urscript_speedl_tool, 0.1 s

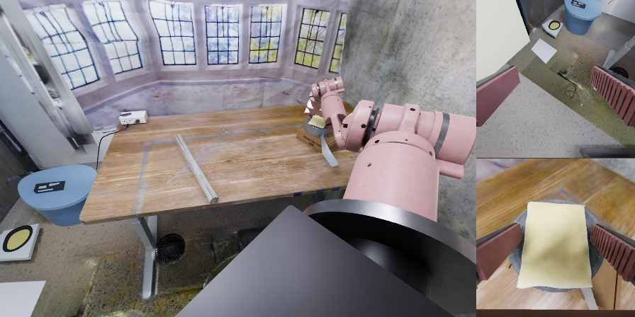R 410 592 985, 38 71 60, 84 0 -54, 80. L -719 734 30, -52 69 51, 71 1 71, 81. Base. Head -45 41. Camera 724, 0 66 75, 100 0 0

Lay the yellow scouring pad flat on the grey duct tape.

speedl(in_tool([0.032, 0.002, -0.040, -0.01, -0.02, 0.00]), a=5) # right
rq_move(0) # right
speedl(in_tool([0.000, 0.000, 0.000, 0.00, 0.00, 0.00]), a=5) # left
rq_move(0) # left
set_base([0.000, 0.000, 0.00])
set_head([0.00, 0.00])
